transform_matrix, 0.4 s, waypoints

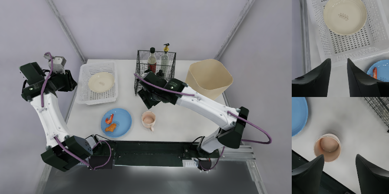R 220 -2 225, 46 34 -82, 65 -76 5, 52. L 286 410 290, 83 -7 -56, -8 -100 0, 26. Camera -123 10 837, 51 2 -86, 2 -100 -1
right matrix: 0.606 0.646 0.464 0.220 0.551 -0.762 0.340 -0.002 0.574 0.050 -0.818 0.225; gripper: 0.052
left matrix: 0.556 -0.079 0.828 0.286 -0.043 -0.997 -0.066 0.410 0.830 0.001 -0.557 0.290; gripper: 0.026

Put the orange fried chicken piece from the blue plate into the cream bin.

right matrix: 0.279 0.947 0.158 0.161 0.833 -0.320 0.452 0.146 0.479 0.006 -0.878 0.162
left matrix: 0.555 -0.080 0.828 0.286 -0.045 -0.997 -0.066 0.410 0.831 -0.001 -0.557 0.290
